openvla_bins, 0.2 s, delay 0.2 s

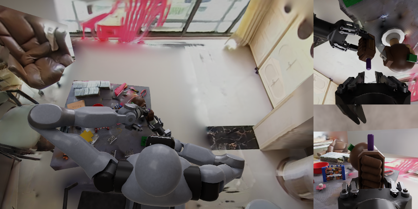R -50 91 1313, -54 -62 57, 84 -46 30, 58. L -66 34 1191, 27 -8 96, -91 -35 23, 25. Camera 1291, 1 -52 -86

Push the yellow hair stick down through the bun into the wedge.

128 128 128 128 128 128 123 128 128 128 128 128 128 74
